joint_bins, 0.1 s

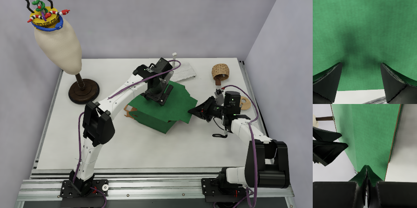R joints -3 78 37 0 -45 52, 315 -175 138, 56 69 -46, -20 -43 -88, 0. L joints -41 127 125 -66 -5 -10, 372 -6 142, 34 -17 -92, -50 -86 -2, 69. Camera -154 3 952, 53 -1 -85, -1 -100 1

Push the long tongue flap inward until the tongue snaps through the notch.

128 128 128 128 128 128 0 128 128 128 128 128 128 184
